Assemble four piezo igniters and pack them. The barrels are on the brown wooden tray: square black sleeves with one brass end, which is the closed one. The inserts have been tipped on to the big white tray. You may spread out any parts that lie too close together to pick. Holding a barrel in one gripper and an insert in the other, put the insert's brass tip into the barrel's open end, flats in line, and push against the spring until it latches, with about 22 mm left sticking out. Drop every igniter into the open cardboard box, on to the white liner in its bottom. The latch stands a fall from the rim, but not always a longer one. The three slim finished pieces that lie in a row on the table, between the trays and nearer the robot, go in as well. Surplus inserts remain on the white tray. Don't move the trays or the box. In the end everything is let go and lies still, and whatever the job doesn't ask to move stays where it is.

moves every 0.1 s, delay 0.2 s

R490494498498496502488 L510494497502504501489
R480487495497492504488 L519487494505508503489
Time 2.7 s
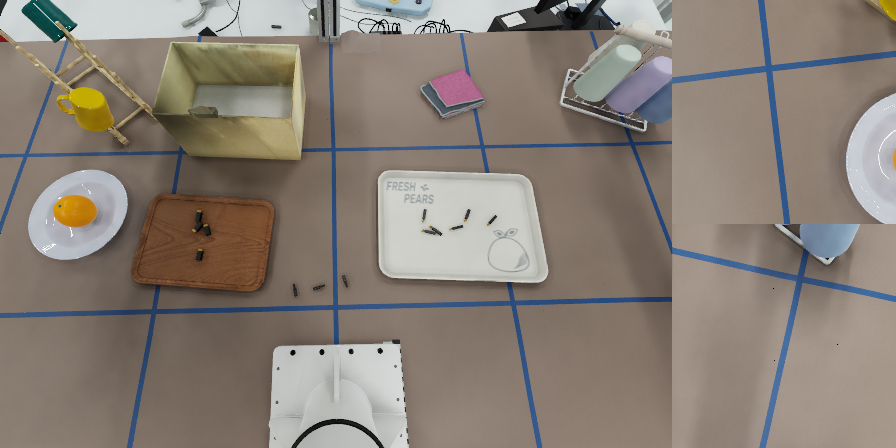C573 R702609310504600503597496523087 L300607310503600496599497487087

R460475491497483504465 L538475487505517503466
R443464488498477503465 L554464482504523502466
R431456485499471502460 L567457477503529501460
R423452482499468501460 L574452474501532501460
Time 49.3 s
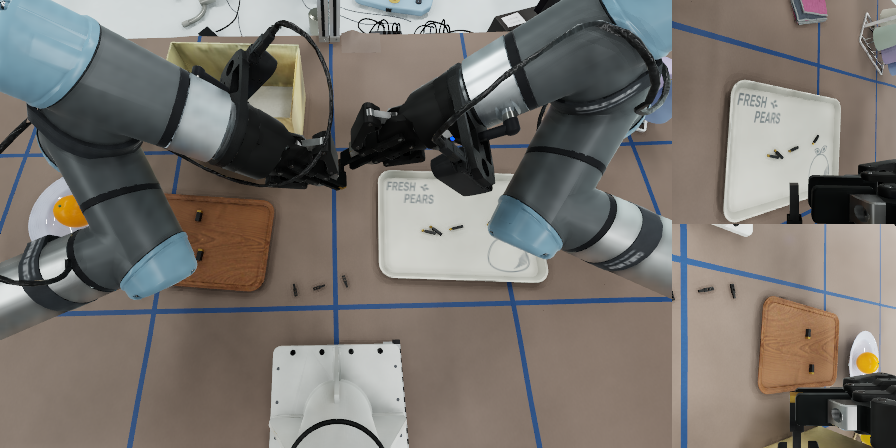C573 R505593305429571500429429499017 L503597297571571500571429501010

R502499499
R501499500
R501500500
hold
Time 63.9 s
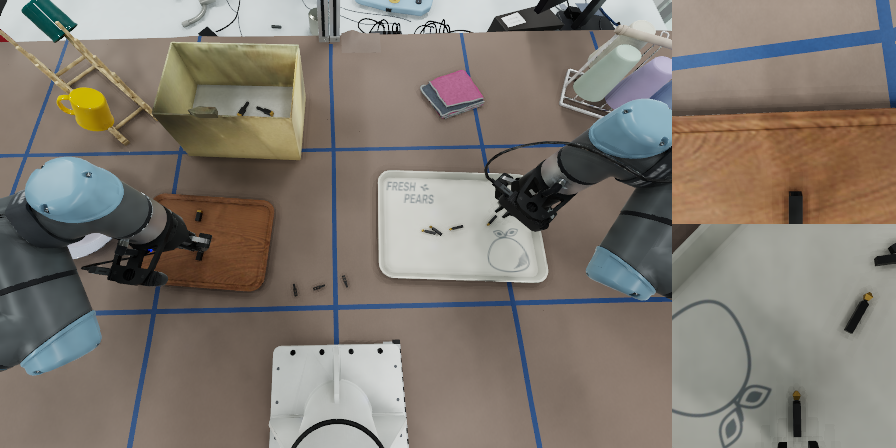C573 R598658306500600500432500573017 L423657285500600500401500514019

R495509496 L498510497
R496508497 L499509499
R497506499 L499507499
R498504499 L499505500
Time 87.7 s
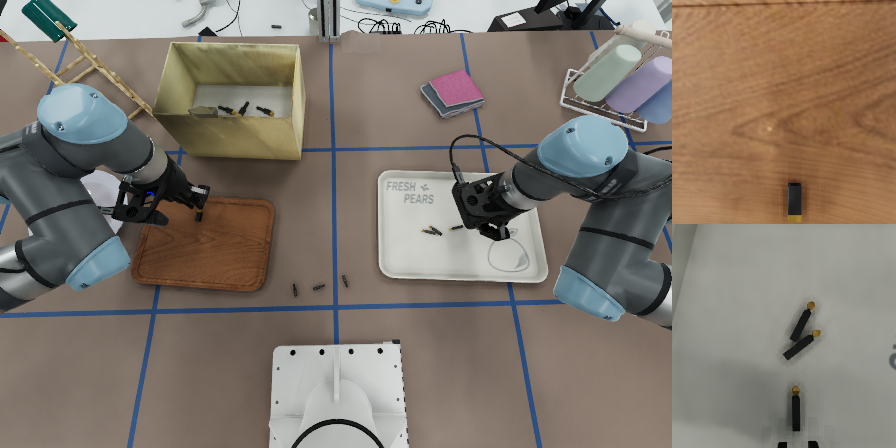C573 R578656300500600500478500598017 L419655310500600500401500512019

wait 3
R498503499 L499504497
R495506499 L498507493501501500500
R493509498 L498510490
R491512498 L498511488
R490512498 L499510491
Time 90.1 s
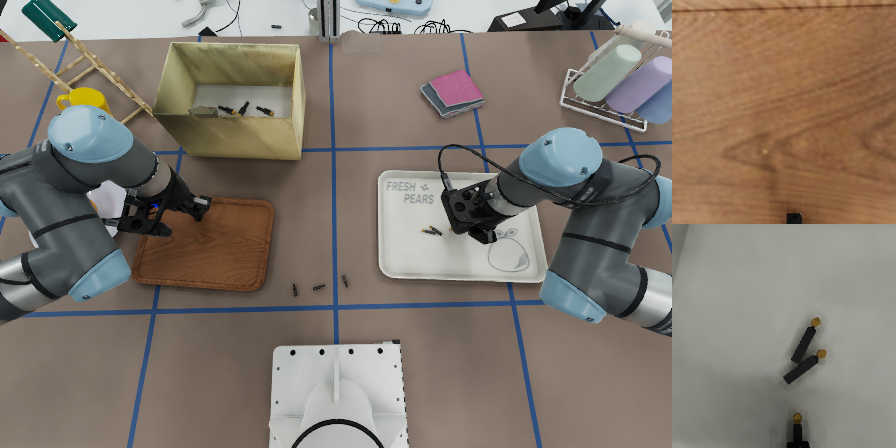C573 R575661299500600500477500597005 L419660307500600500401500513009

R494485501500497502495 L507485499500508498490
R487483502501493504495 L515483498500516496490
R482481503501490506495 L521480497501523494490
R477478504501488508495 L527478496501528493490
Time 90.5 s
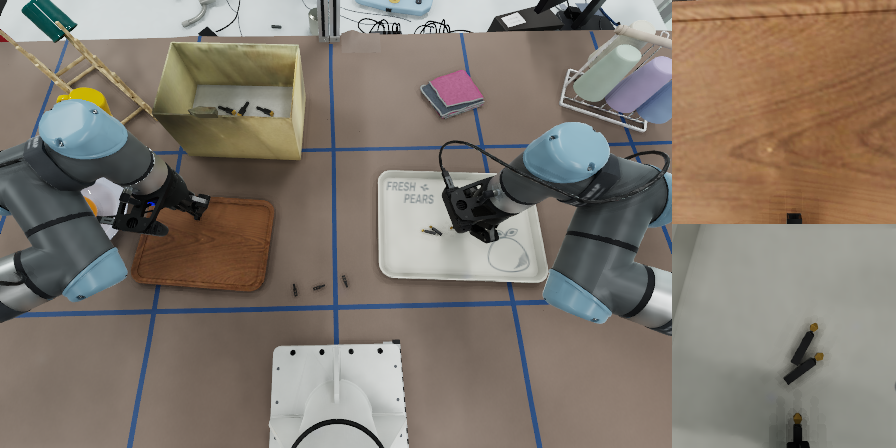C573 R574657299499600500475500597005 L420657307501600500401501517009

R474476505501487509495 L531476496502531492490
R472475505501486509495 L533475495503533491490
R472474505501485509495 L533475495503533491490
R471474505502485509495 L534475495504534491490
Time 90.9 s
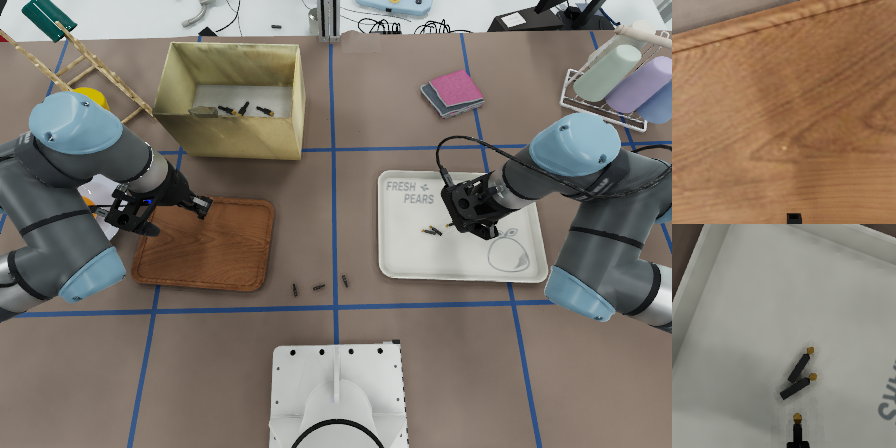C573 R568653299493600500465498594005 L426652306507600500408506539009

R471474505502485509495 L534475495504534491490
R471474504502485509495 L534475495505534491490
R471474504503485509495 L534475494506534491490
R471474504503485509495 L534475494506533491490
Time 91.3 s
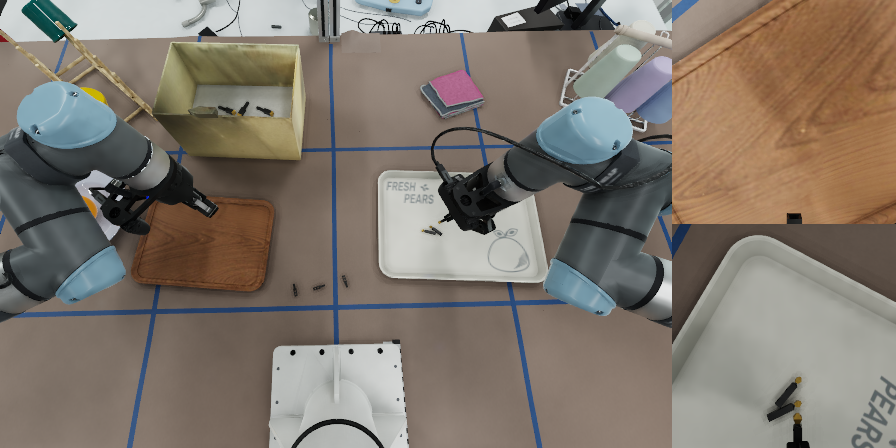C573 R561647300486599500454494589005 L434646304514599500424511564009

R471474505503485509495 L534475494507533491490
R471474505504486509495 L534475494507533491490
R472474505504486509495 L534475494508533491490
R472474505504486509495 L534475494509533491490
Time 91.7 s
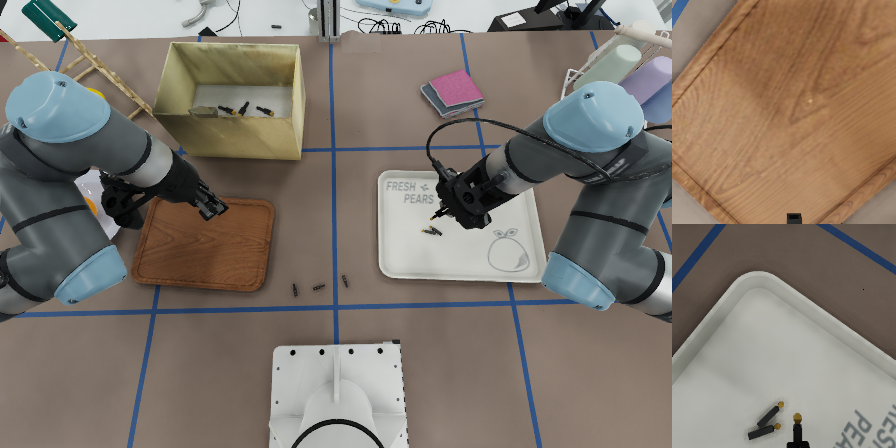C573 R554641301478598500444488582005 L442641303522598500445512583009

R472474505504486509495 L534475493509533491490
R471474505504485509495 L534475493510533491490
R471474505505485509495 L534475493510533491490
R471474504505485509495 L535474494511533491490
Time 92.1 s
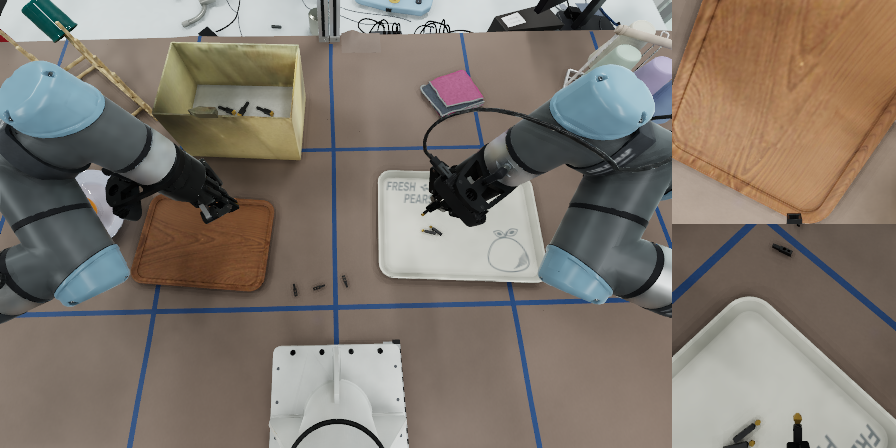C573 R547635302471596500436481574005 L450635302529596500470509595009

R471474504506486509495 L535474494512532491490
R472474504506486509495 L535474494513532491490
R472474505506486509495 L534475494513532490490
R472474505506486509495 L534475493513531491490
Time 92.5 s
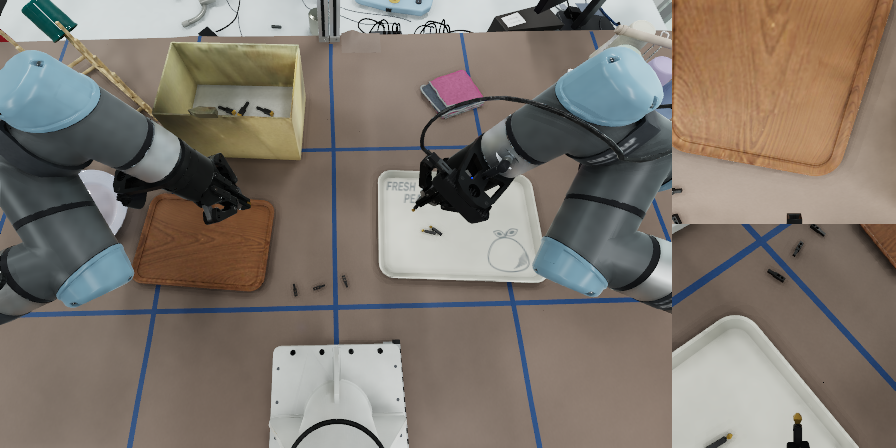C573 R540629303464593500429473564005 L458629301536593500498501600009

R472474505506486509495 L534475493514531491490
R472475505506487509495 L534475493515531491490
R472475505507487509495 L534475493515531491490
R472475505507487509495 L534474494516530491490
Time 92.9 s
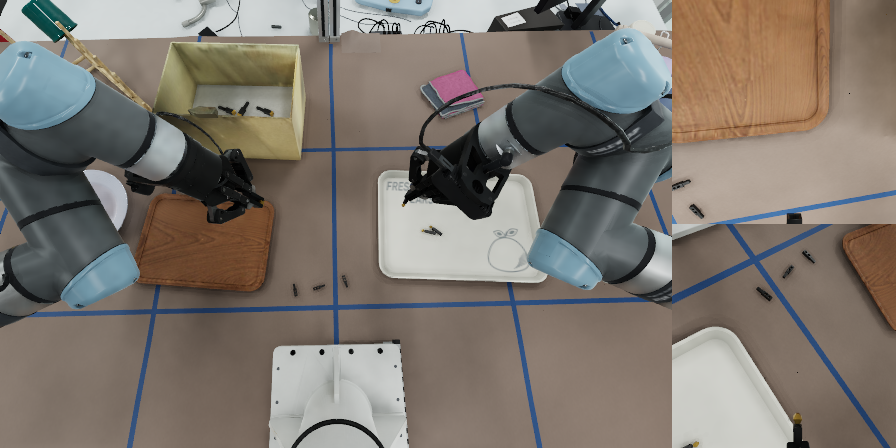C573 R533623304457590499424464554005 L466624299543590501523489597009

R472475505507487509495 L534474494516530491490
R472475505508487509495 L534474494517530491490
R472474505508487509495 L534474493517530491490
R472474505508487509495 L534475493518529490490
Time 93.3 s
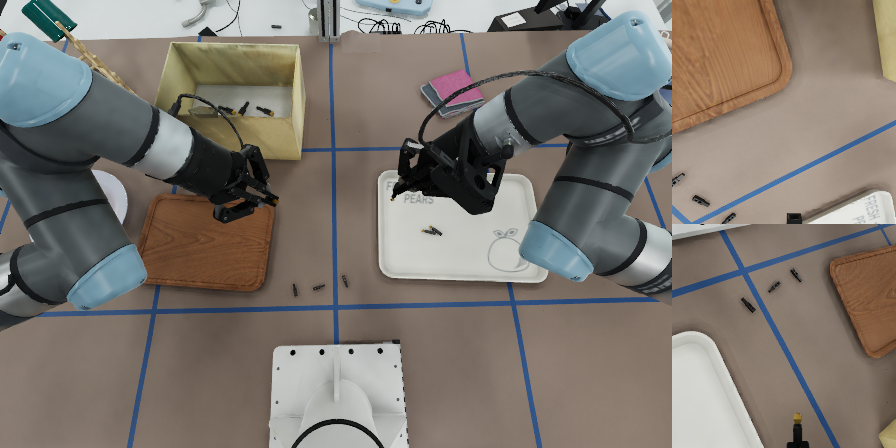C573 R527617305450587499421456543005 L474618298549587501545474585009

R472474505508487509495 L534475493518529490490
R472475505509488509495 L534475494519528490490
R472475505509488509495 L533476494520528491490
R472475505509488509495 L533476494520527491490
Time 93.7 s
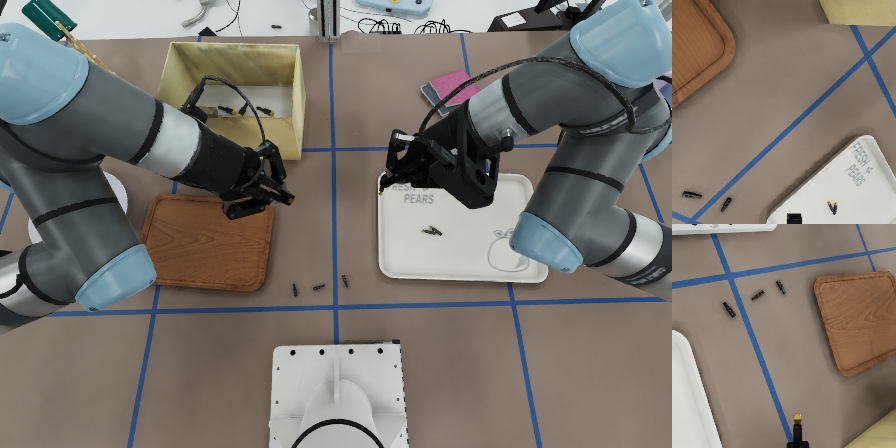C573 R520611305444583499421447531005 L483612297556583501561458567009

R472475505509488509495 L533476494521527491490
R472475505509488509495 L533476494521527491490
R473475505510488509495 L533476494522526491490
R473474505510489509495 L533476494522526491490
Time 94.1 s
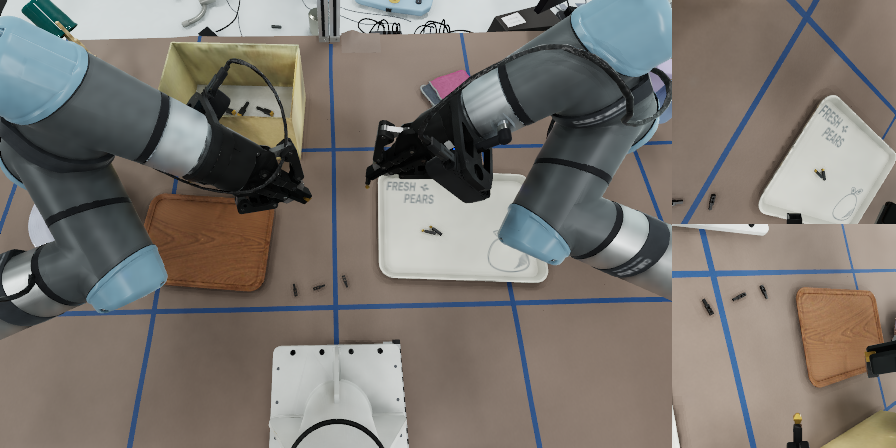C573 R513606306438578499423439519005 L491606295562578501570444543009

R473474505510489509495 L534475494523525491490
R476477504509490508495 L530478495520522492490
R479480503508492507495 L526481496518519493490
R486486503506494505495 L518487497512513496490
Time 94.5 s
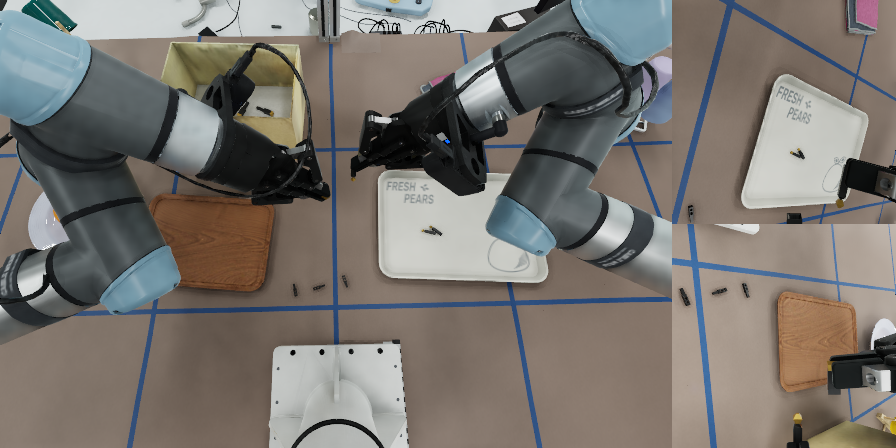C573 R506600307432573499427432506005 L499600294568573501572433516009

R491491502504497503495 L511492498508508497490
R495495502 L506496499504504499490
R498497502 L503498499502502499490
R499499501
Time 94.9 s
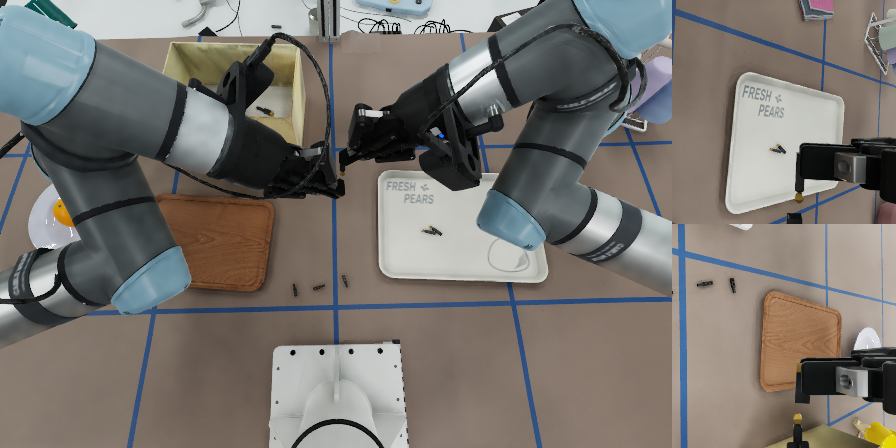C573 R503597307429571499429429500005 L503597293570571501571430502009

hold
hold
hold
hold
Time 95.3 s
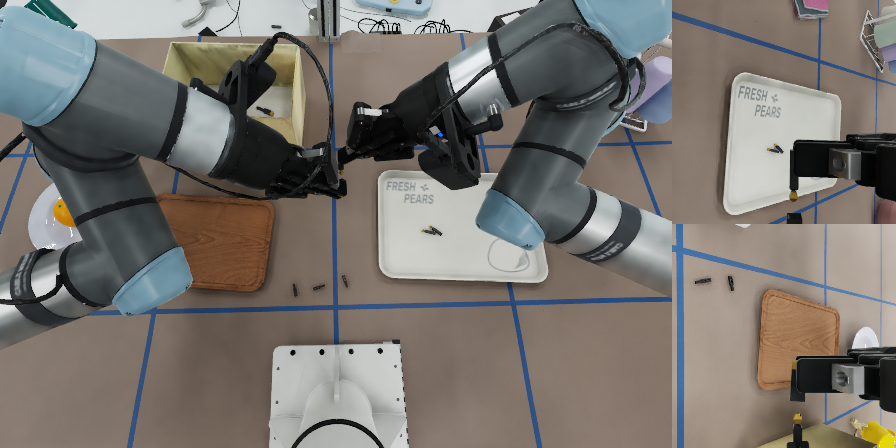C573 R502596308429571500429429499005 L503597293571571501571429501009

R500500498 L500500502
R500500497 L499500503
R500500497 L499500503
R501499496 L499500504
R501500496 L499500505
R501500496 L499500505
R501500495 L499499505
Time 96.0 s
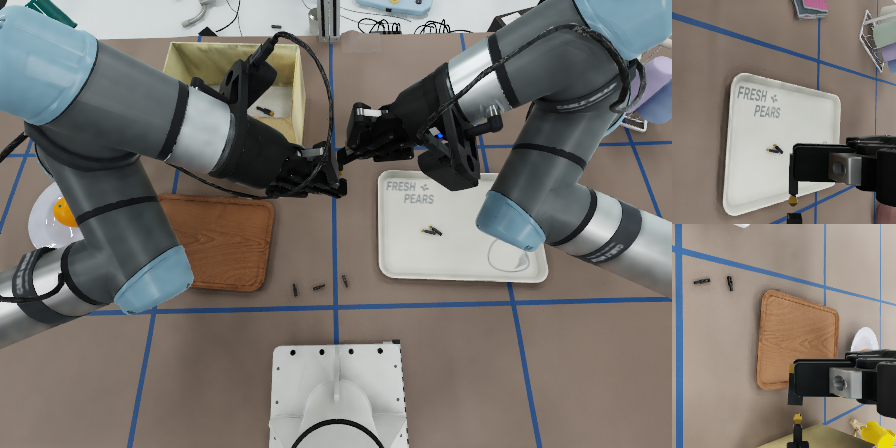C573 R502596307429570500430429499005 L503597294571571501571429501009

R501500495 L499499505
R501501495 L499499505
R501501495 L500499505
R501501495 L500500505
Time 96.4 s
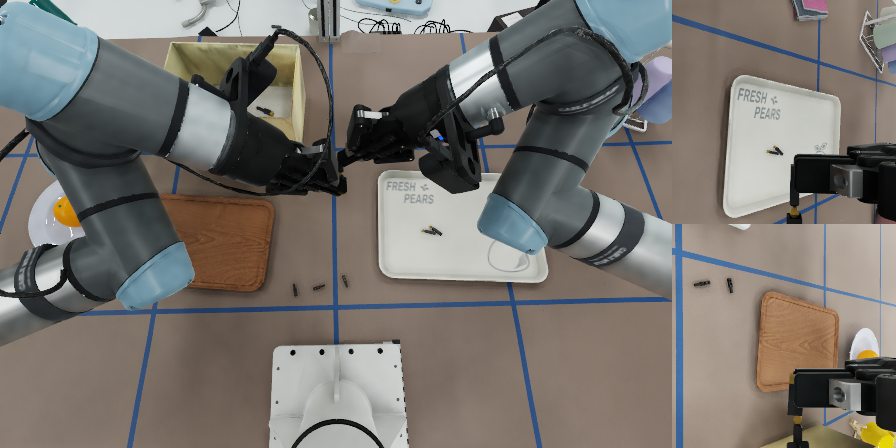C573 R502596306429570500430429499005 L503597295571571501571429501009

R500500495 L500500506
R500500494 L499500507
R500499494 L499499507
R499499494 L499499506
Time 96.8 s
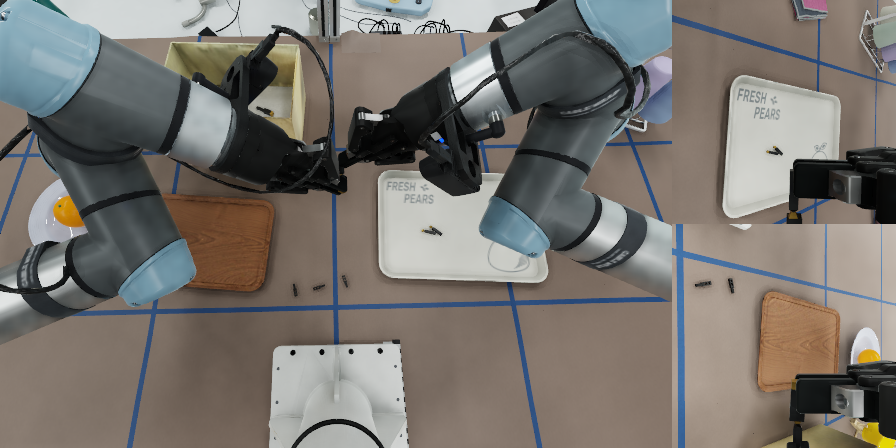C573 R503597306429571501429429499005 L503597295571570500570429501009

R499499495 L499499505
R500499497 L499499503
R499500497 L499499503
R499500497 L499499503
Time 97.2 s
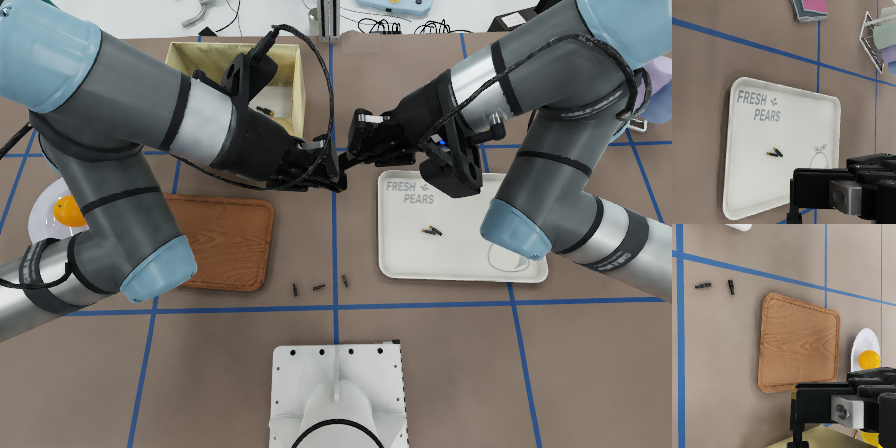C573 R503596305429571500429429499005 L503597296571570500570429501009

R499500497 L499500503
R500500498 L499500502
R500500498
R500499498
R500499498
R500499499499499500514
R500499498499499500512
R508491498499499500512
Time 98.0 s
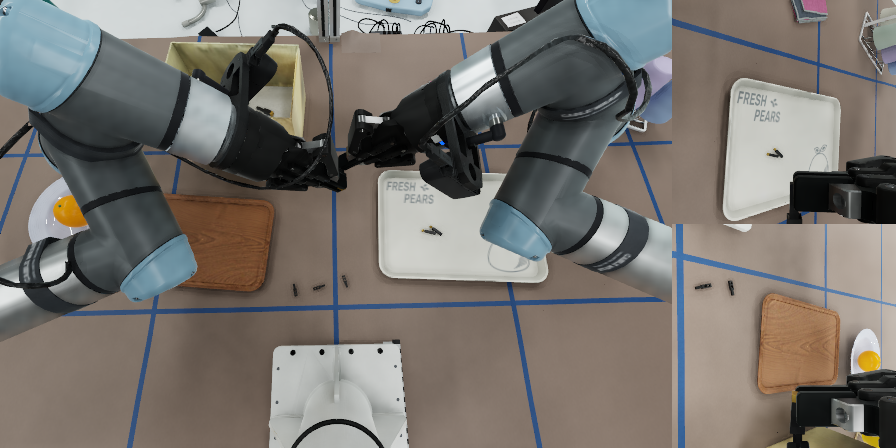C573 R503596305429571500429429499005 L503597296571570500570429501009

R515484499500499500512 L499500502
R515484500
R513488501
R509493500
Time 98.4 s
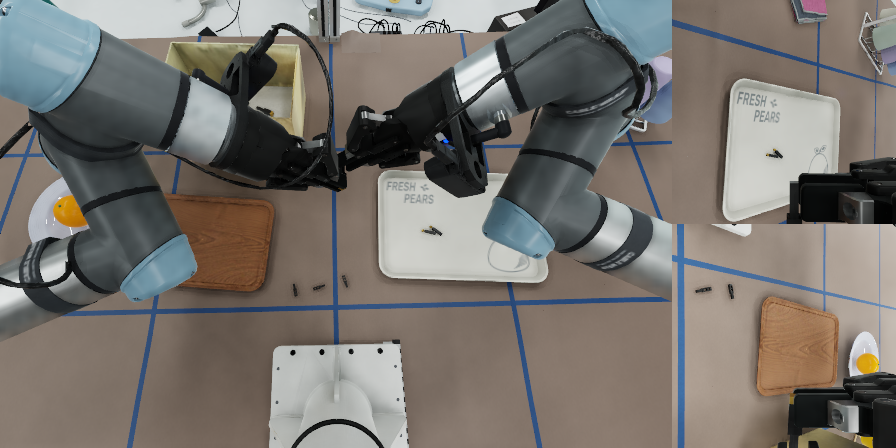C573 R504594305429571499430429499017 L503597296571570501570429501009

R505496500
R503498500
R502499500
hold
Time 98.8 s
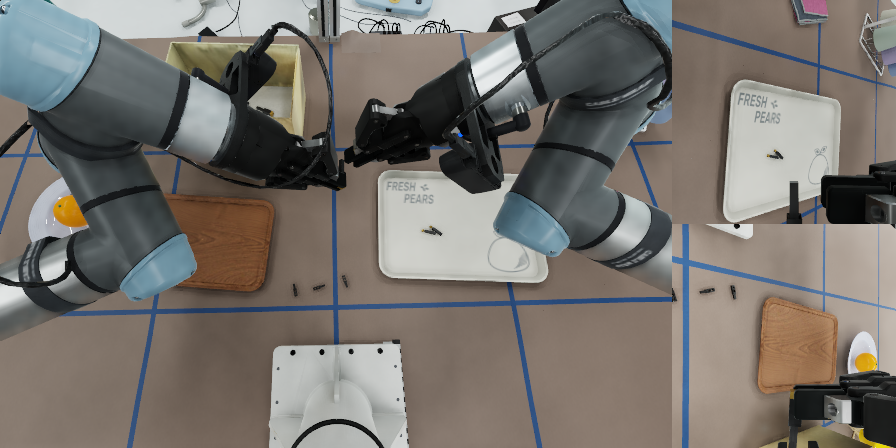C573 R506592305429571499429429499017 L503597297571571501571429501009

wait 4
R506503501500501498500
R522511503501501494500
R546520504501502487500
R574530504502502480500
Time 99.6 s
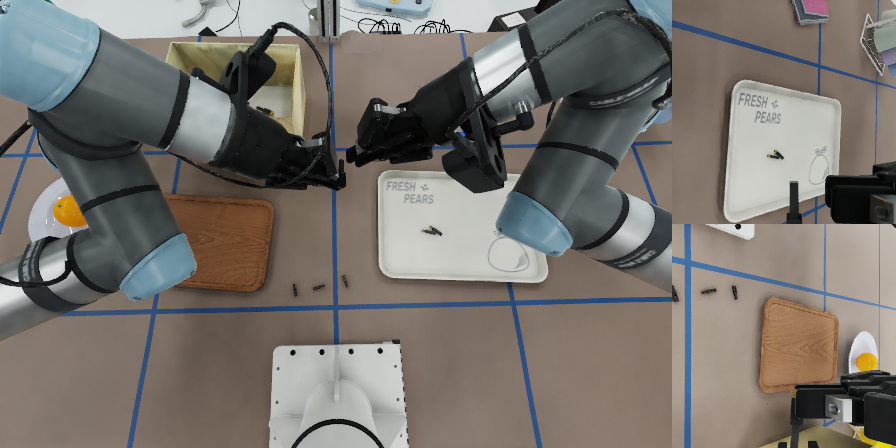C573 R507593305430571499429430499017 L503597297571571501571429501009

R600536501502502473500
R620538495501501468500
R631535488500500467500
R603525488499500474500
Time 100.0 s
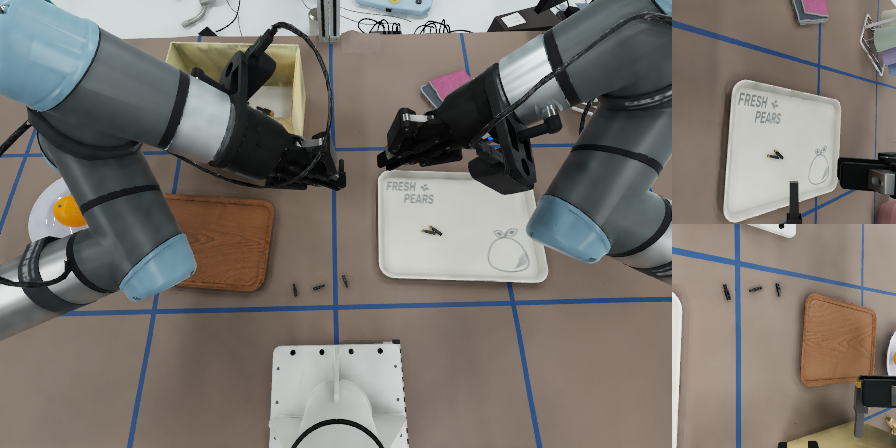C573 R526600306444583502417444499017 L503597297571571501571429501009

R599519484498499476500
R587513483497499479500
R572509484497499483500
R550506488498499488500
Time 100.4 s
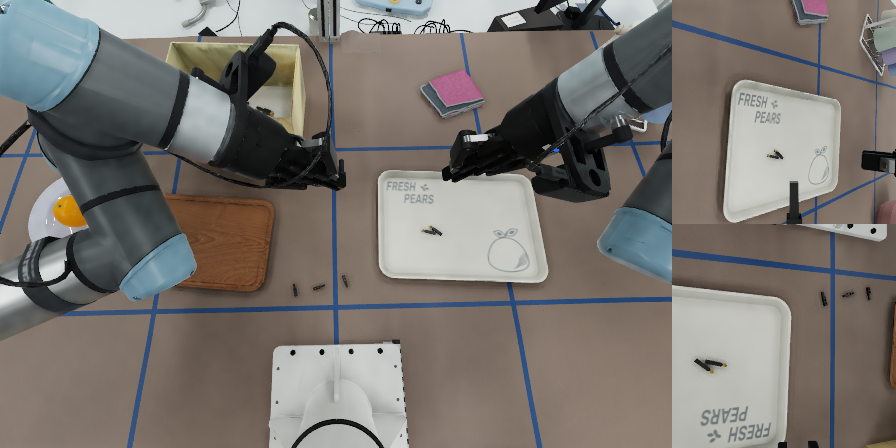C573 R552607303464593501407464499017 L503597297571571501571429501009

R531503492499500493500
R516502496499500496500
R508501498
R503500499
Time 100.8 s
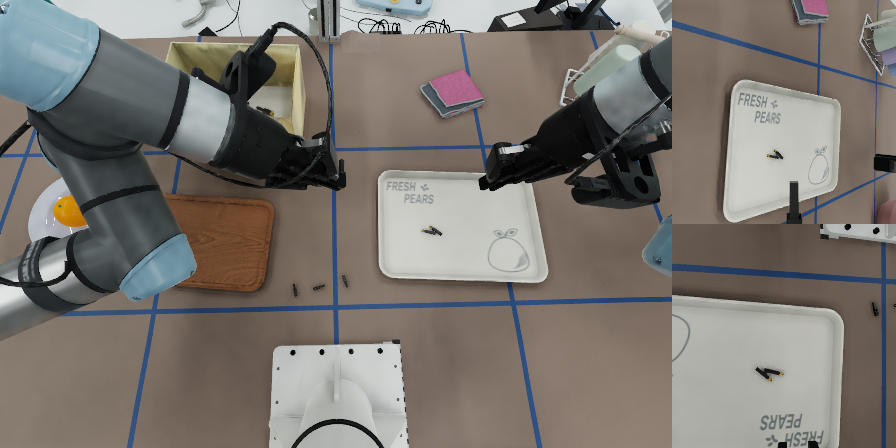C573 R564608301473596500404473499017 L503597296571571501571429501009

hold
hold
hold
hold
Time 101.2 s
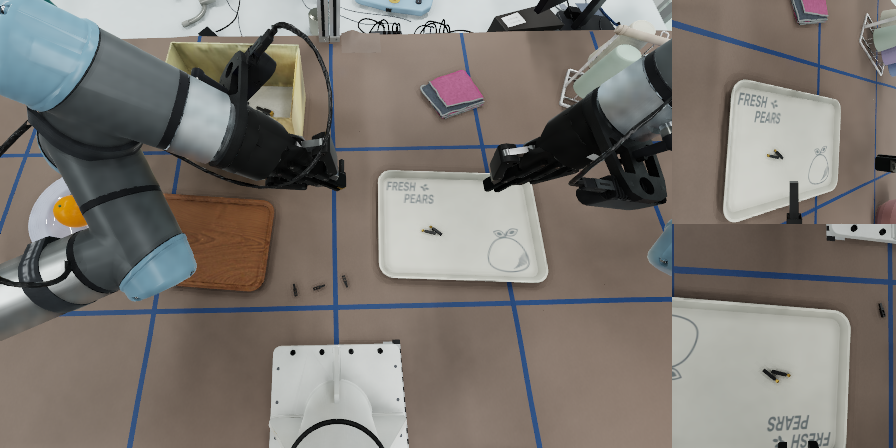C573 R565608300474597499403474499017 L503597296571571501571429501009

L499502505500500502490
L495508517501499505490
L489517535502497511491
L479527558503495517491
L468534579504493523490
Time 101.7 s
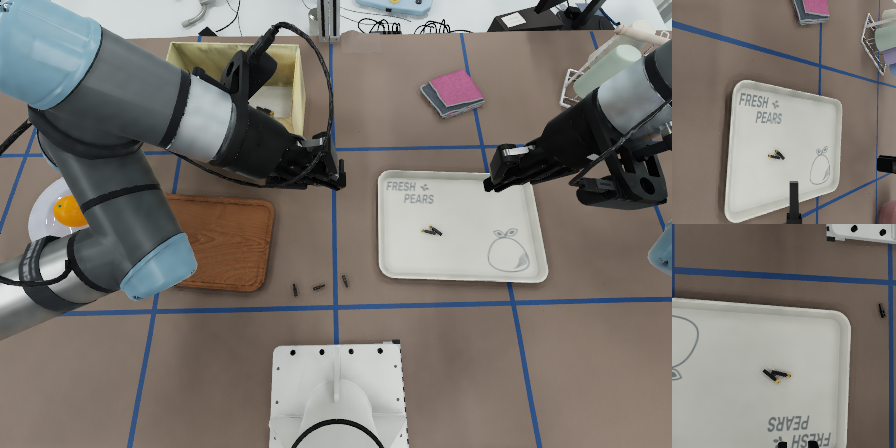C573 R565608300474597499403474499017 L502598298569572501572431501009

L455538596503492529490
L441537607502490533490
L450527585501492526490
L440522587499491527490
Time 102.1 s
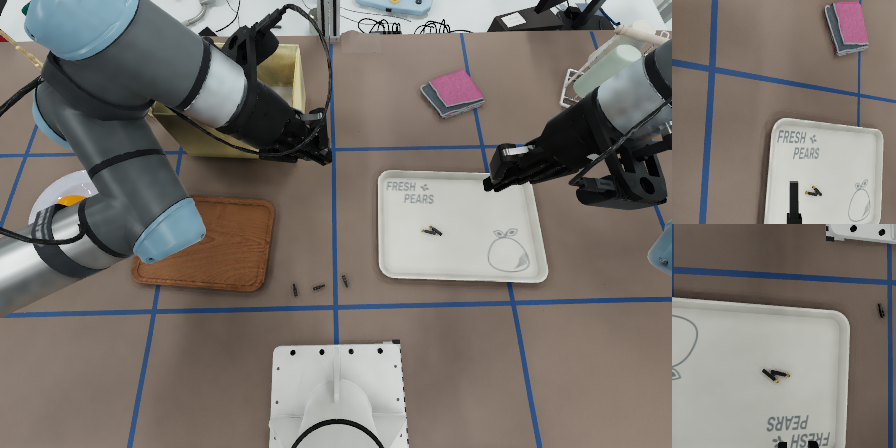C573 R565608300474597499403474499017 L494607318553584507584447504009

L431515586497491528490
L420509588495490530491
L412501586493489530490
L412494577491489528490
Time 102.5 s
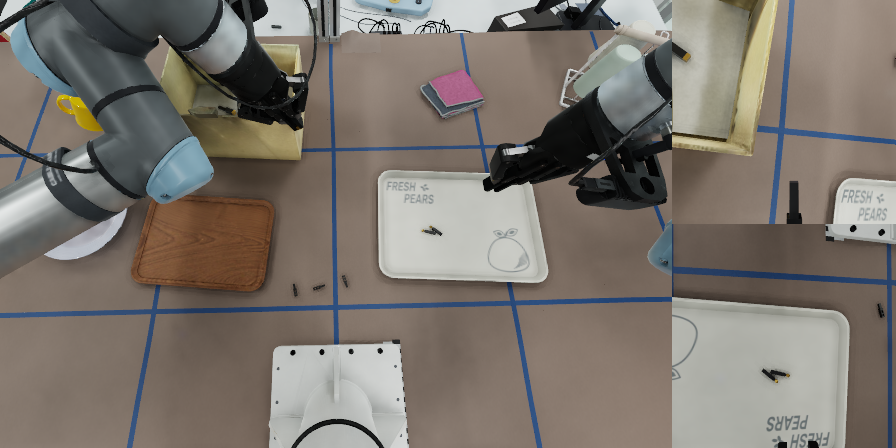C573 R565608300474597499403474499017 L479612339531595509594468511009

L418488564491489525491
L430485550492490520491
L447486535493492515490
L465489522495495509490
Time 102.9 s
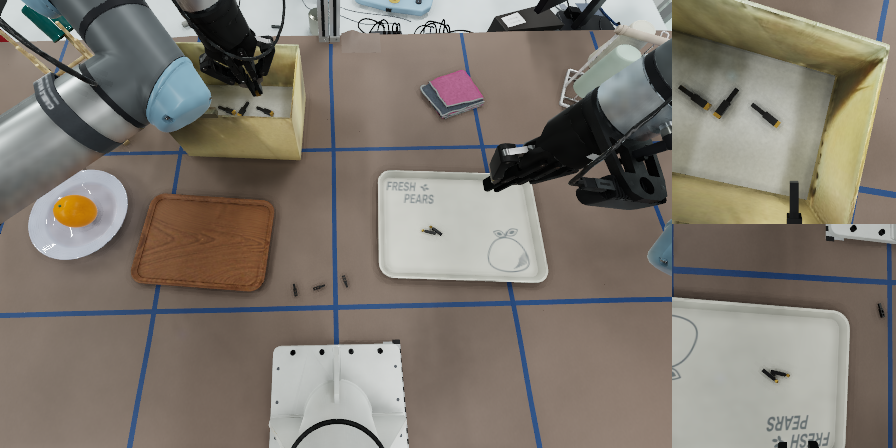C573 R565608300474597499403474499017 L458611356508600504597491521009

L479493513497497505491
L489496507499498502491
L495498504
L497498502
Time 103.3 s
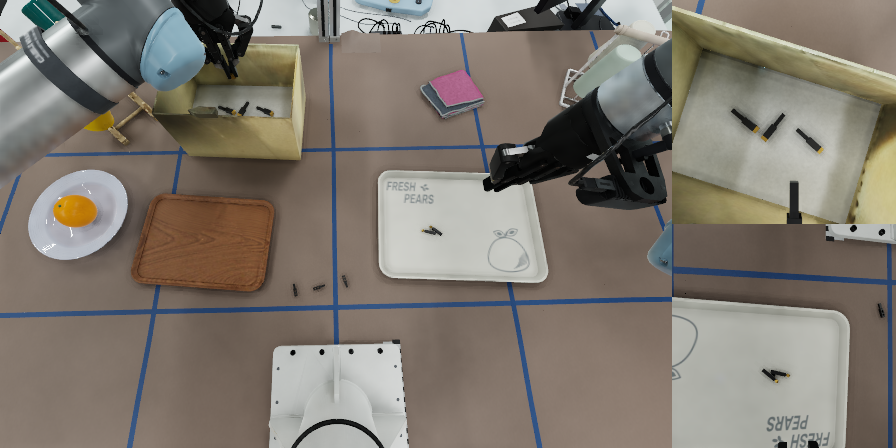C573 R565608300474597499403474499017 L450609361501600500597499525009

L498499502
L498499501
hold
hold
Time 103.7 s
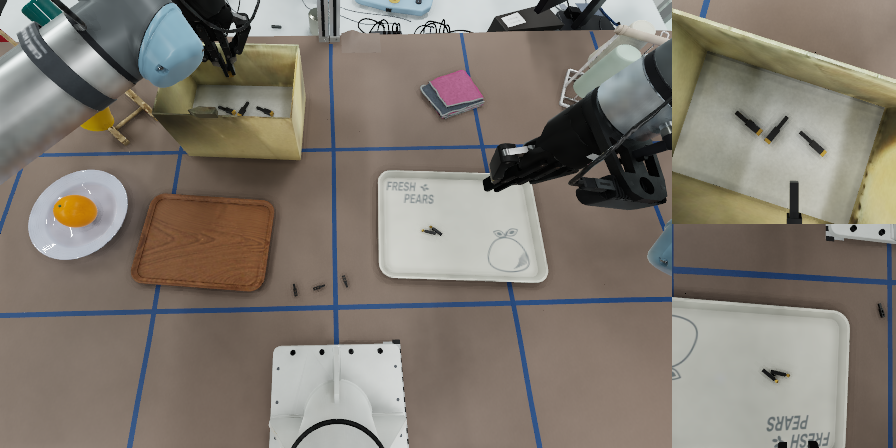C573 R565608300474597499403474499017 L450609362500600500597499525009

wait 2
L500506500
L501510500
L501515500
L501520499
L502522499
L502523499
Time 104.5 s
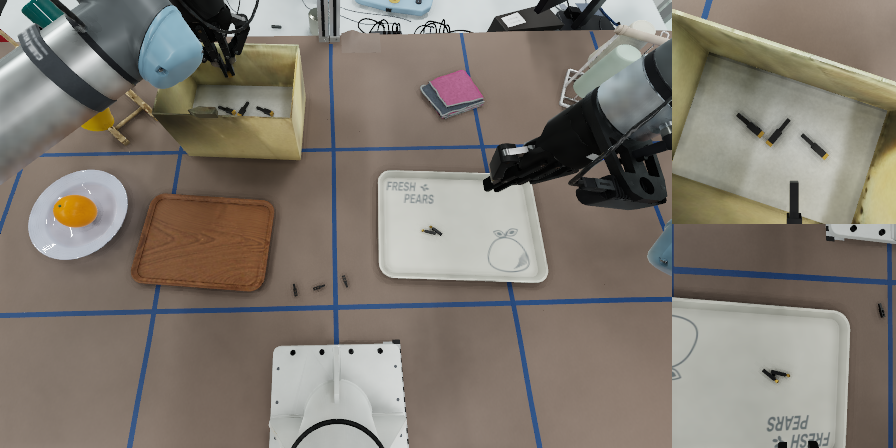C573 R565608300474597499403474499017 L449611362500600500597500526009

L502523499
L501523499
L501523499
L501523499
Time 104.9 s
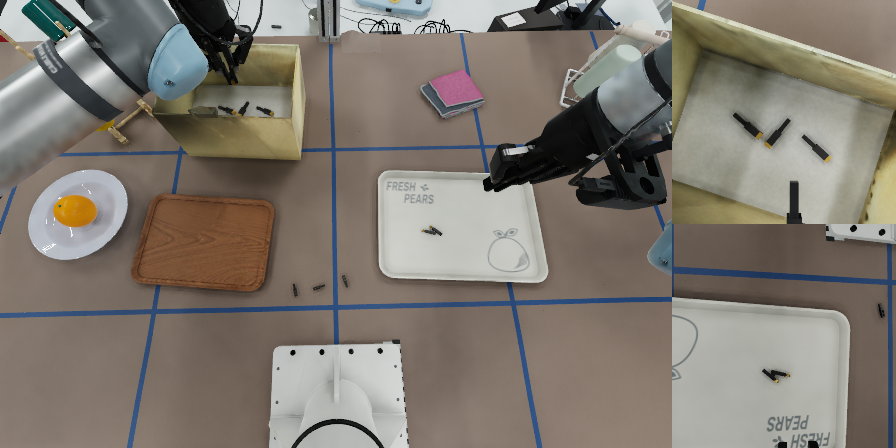C573 R565608300474597499403474499017 L449616362500600500597500526009

L501523498
L502523498
L502523498
L502523499
